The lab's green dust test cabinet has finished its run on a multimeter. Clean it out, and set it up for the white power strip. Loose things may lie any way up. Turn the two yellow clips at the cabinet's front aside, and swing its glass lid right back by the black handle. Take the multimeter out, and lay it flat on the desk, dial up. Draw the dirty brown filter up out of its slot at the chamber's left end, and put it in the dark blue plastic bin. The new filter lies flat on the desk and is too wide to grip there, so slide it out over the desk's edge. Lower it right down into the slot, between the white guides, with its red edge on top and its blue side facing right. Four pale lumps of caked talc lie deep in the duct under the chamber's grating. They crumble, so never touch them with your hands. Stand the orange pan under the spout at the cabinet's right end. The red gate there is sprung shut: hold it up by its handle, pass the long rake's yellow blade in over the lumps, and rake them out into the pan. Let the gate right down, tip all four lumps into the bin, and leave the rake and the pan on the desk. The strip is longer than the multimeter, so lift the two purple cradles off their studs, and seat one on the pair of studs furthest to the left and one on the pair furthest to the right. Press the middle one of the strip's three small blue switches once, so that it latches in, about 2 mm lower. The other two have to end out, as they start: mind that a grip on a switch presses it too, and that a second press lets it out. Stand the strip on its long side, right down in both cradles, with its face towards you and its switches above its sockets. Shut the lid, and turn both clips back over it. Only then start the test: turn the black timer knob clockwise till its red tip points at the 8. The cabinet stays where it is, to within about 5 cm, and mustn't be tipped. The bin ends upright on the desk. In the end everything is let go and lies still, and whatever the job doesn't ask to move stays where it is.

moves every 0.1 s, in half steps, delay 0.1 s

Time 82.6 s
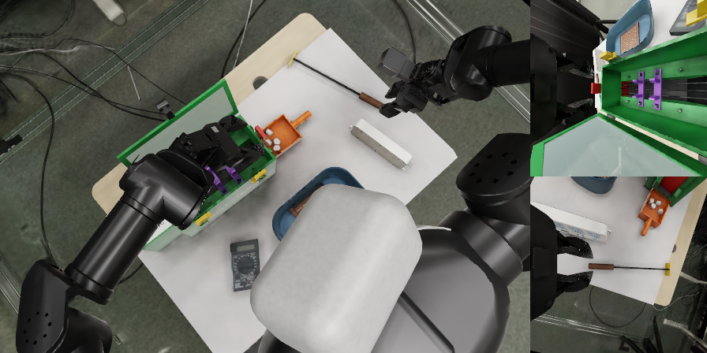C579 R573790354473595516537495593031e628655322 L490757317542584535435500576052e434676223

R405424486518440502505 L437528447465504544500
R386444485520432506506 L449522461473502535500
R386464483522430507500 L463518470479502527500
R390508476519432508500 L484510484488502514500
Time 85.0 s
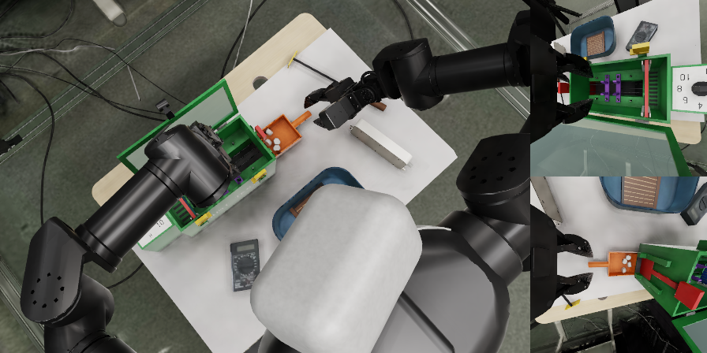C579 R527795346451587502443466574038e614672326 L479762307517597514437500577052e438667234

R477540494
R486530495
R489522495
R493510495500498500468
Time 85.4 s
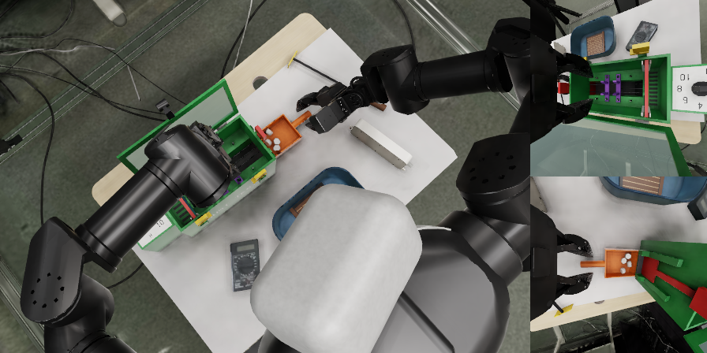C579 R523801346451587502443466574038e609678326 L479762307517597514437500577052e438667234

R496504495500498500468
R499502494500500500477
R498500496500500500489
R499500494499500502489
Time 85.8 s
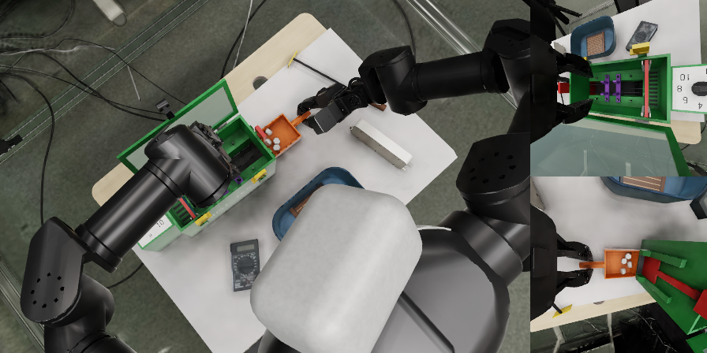C579 R523802346451587503442465574019e608679326 L479762307517597514437500577052e438667234

R499500494497498501489
R499502494
hold
hold
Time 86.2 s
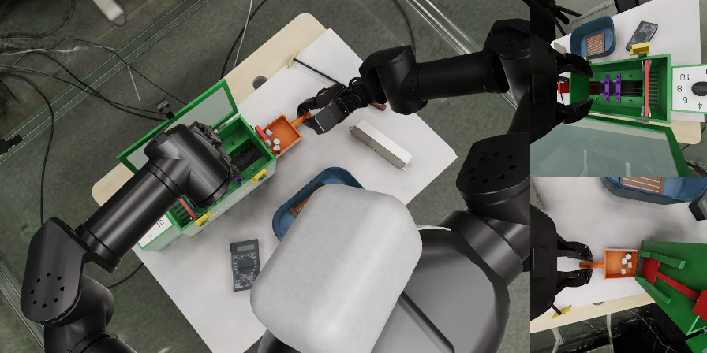C579 R523802345451587502442466574019e608679326 L479762307517597514437500577052e438667234

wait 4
R515498510
R530494523
R542472538
R542450538
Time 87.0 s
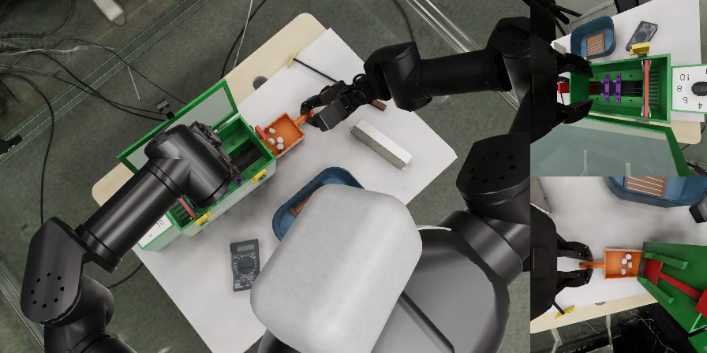C579 R527802347451587501441467574018e610677326 L479762307517597514437500577052e438667234

R522418527503494502490
R510396517503488502490
R498380503502478504490
R491372496502470504490
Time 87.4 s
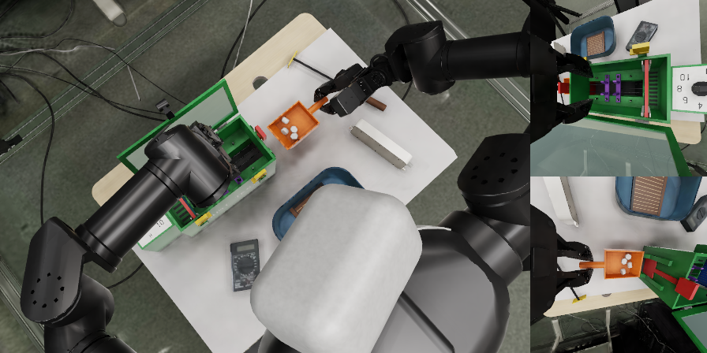C579 R533786350452588497436467570018e618666326 L479762307517597514437500577052e438667234

R489368495503470502490
R491368496503470502490
R485388465502458504490
R482408442503450502490
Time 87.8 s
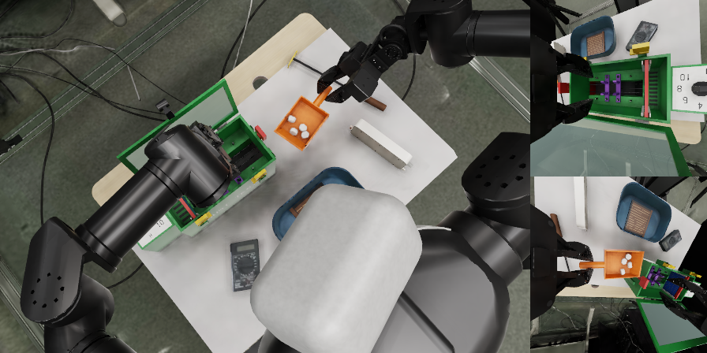C579 R532759345454587484419467549018e624654325 L479762307517597514437500577052e438667234

R477448409502444501490
R474478393502440504490
R475500381501438503490
R476504382501438503490
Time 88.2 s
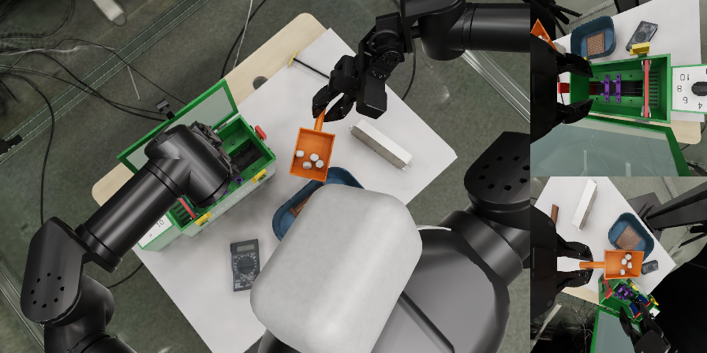C579 R529753324465587466406467510018e621657326 L479762307517597514437500577052e438667234

R480542406499444502490
R485580427499450502490e436590512
R493608457500462500490e433596502
R495614472497470501490
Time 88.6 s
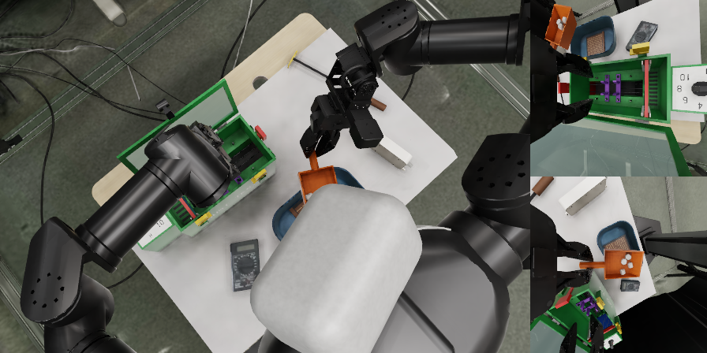C579 R526767307479587456410466475018e610669329 L479762307517597514437500577052e438667234

R496594488498478499490
R497572491500484500490
R496536495500492500490
R498510499
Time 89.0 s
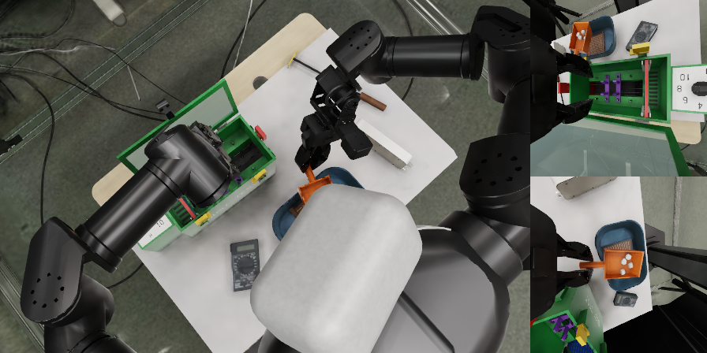C579 R526782306485587453413466464018e600680329 L479762307517597514437500577052e438667234

hold
hold
hold
hold
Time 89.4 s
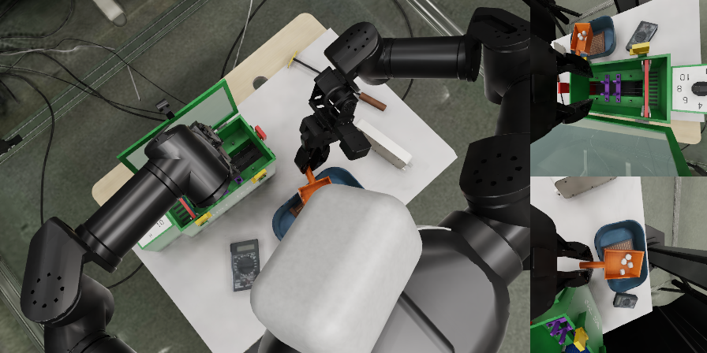C579 R526783305485587453413466464018e599680329 L479762307517597514437500577052e438667234

hold
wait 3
R495492497513496506490
R491486496524490514490
R487476484534484521490
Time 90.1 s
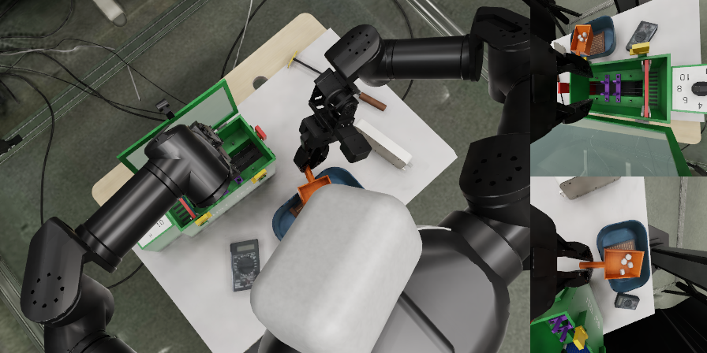C579 R525782306483590459415466460018e602679328 L479762307517597514437500577052e438667234

R485472483545482523490
R488466472547478527490
R491468467547478530490
R498470460546478532490
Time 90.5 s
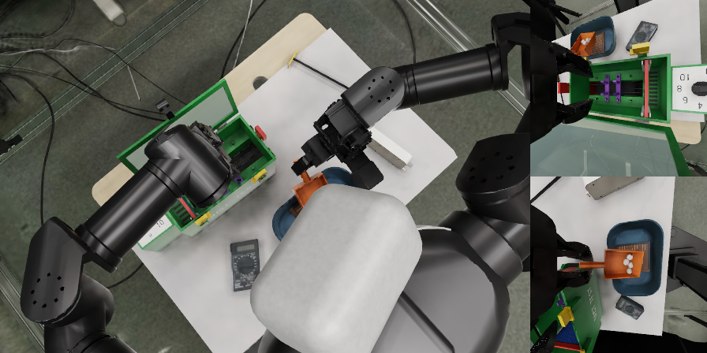C579 R521776306470595488428469438018e613674326 L479762307517597514437500577052e438667234

R509474448543476532490
R517478444540478534490
R522480443540480534490
R535482439537480535490
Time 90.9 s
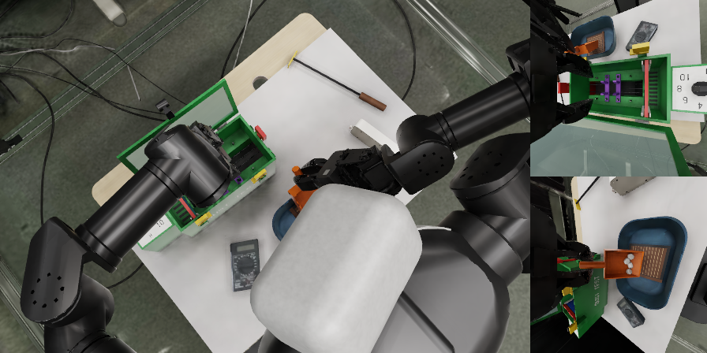C579 R520769299442580517449480416018e623671320 L479762307517597514437500577052e438667234

R543484437536480536490
R547492442532480534490
R545498448528482529490
R533498462523488523490
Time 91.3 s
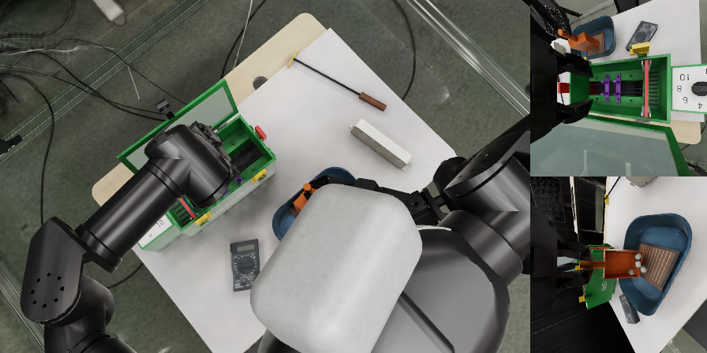C579 R525764290422557524464490407018e628673314 L479762307517597514437500577052e438667234

R525500471518490517490
R514500483507494507490e510512482
R507504493e508502488
hold
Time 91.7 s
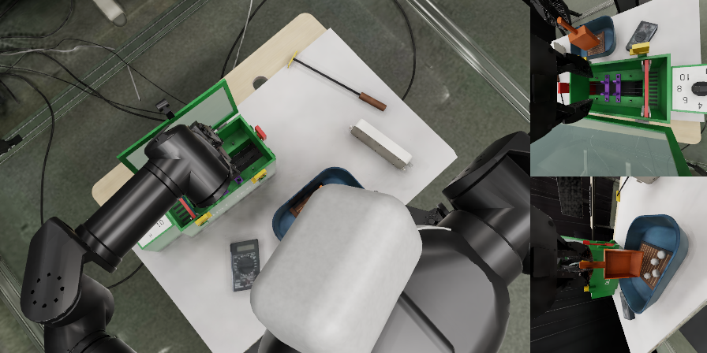C579 R529764286415547525470497405018e630676311 L479762307517597514437500577052e438667234

hold
hold
hold
hold
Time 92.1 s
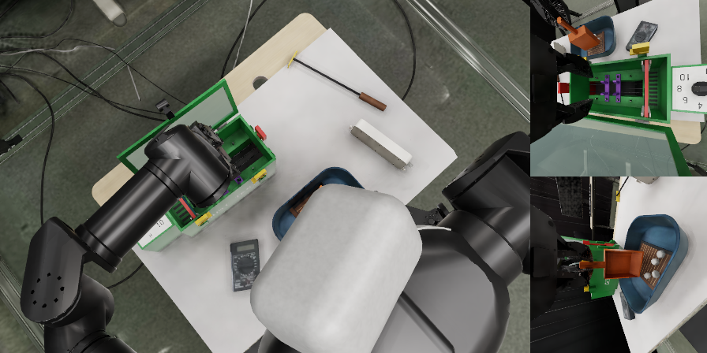C579 R529764286415547525470496405018e630676310 L479762307517597514437500577052e438667234

hold
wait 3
R500468500
R502434501
R501438527490520493490
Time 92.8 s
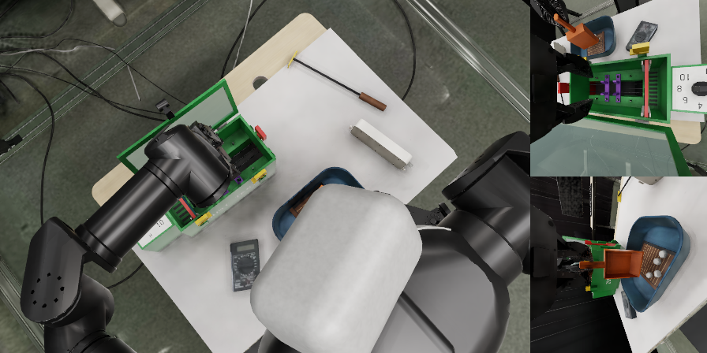C579 R529759286415547524471496404018e631673311 L479762307517597514437500577052e438667234

R502460550480538486490
R499476569472550484490
R496488587470560480490
R493488592466562482490
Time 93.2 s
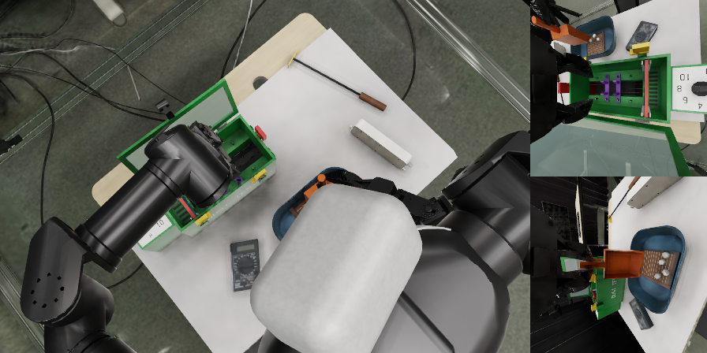C579 R531754300436565542437487423018e631666315 L479762307517597514437500577052e438667234

R488484591463562487490
R491484595462564491490
R489484597463564497490
R488486599463564501490
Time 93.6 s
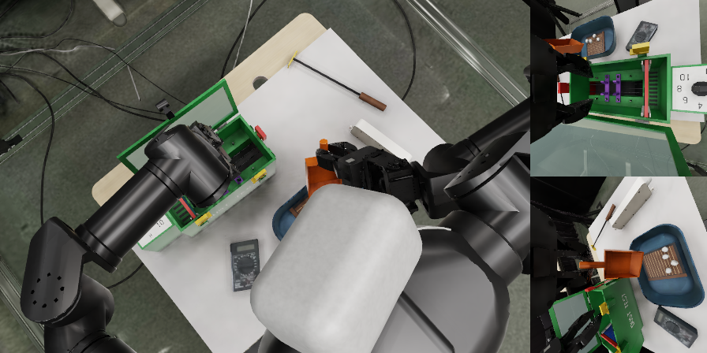C579 R532753317464583543408478467018e627665319 L479762307517597514437500577052e438667234

R488486599461564505490
R489484601463564511490
R490484607467564513490
R494502600468564519490
